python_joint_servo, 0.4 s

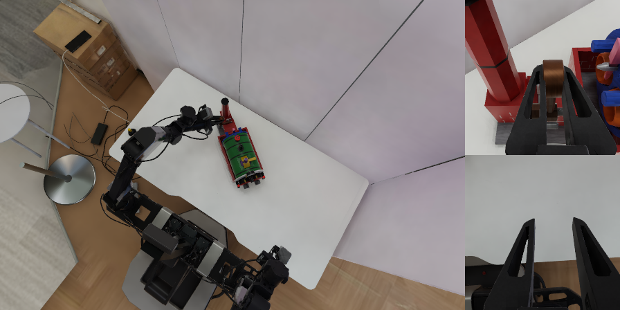R joints -3 57 -45 37 -1 1, 182 -343 271, 68 -5 -73, -7 -100 1, 29. L joints -12 135 -71 -42 -25 9, 544 142 170, 74 -58 -34, -62 -78 -1, 14. Camera 165 -159 1323, 22 14 -97, 53 -85 0
right.servo_j([-0.051, 0.988, -0.781, 0.642, -0.013, 0.016])
right.gripper.move(0.029)
left.servo_j([-0.209, 2.348, -1.244, -0.735, -0.435, 0.161])
left.gripper.move(0.014)

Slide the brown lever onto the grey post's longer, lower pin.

right.gripper.move(0.030)
left.servo_j([-0.194, 2.361, -1.116, -0.962, -0.470, 0.115])
left.gripper.move(0.000)
